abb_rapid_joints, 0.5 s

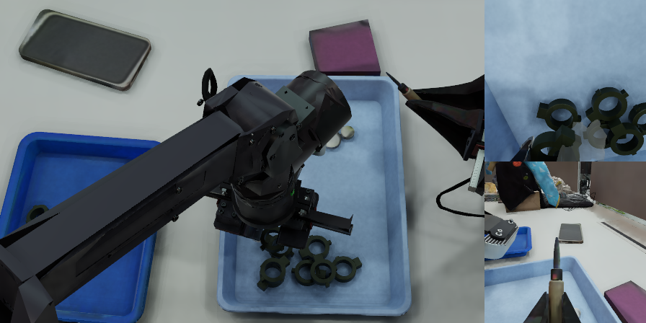R joints -5 124 62 63 -76 -2, 461 -179 122, 34 94 -1, 94 -34 -2, 10. L joints -43 133 119 -70 -1 -25, 345 -24 48, 2 -4 -100, -29 -96 3, 26. Camera 12 -18 860, 46 3 -89, 0 -100 -3
T_ROB_R: MoveAbsJ [-4.9,124.5,61.6,63.0,-75.8,-1.5], vmax, fine, tool0;
T_ROB_R: g_MoveTo 10.1;
T_ROB_L: MoveAbsJ [-42.7,132.8,118.7,-70.4,-1.0,-25.0], vmax, fine, tool0;
T_ROB_L: g_MoveTo 25.6;

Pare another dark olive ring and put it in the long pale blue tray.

T_ROB_R: MoveAbsJ [-4.5,124.1,61.4,61.9,-76.4,-1.7], vmax, fine, tool0;
T_ROB_R: g_MoveTo 0.0;
T_ROB_L: MoveAbsJ [-42.6,133.6,115.6,-66.4,-1.4,-25.5], vmax, fine, tool0;
T_ROB_L: g_MoveTo 0.0;
